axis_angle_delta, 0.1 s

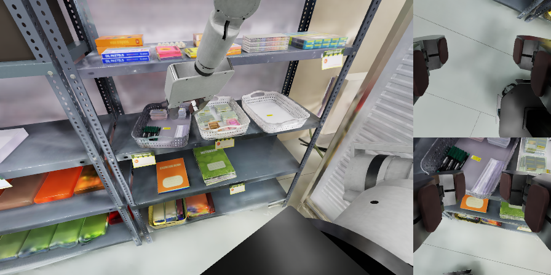R 580 -272 216, 66 -8 -74, -15 -99 -3, 59. L 450 435 -68, 28 -2 -96, 1 -100 3, 102. Base. Head -33 38. Camera 46 -33 545, 67 -42 -61, -54 -84 -1

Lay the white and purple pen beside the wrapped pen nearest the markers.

right position: 0.0 0.0 0.0; rotation: -0.79 -0.34 0.51 0.1; gripper: 6.4
left position: 0.0 0.0 0.0
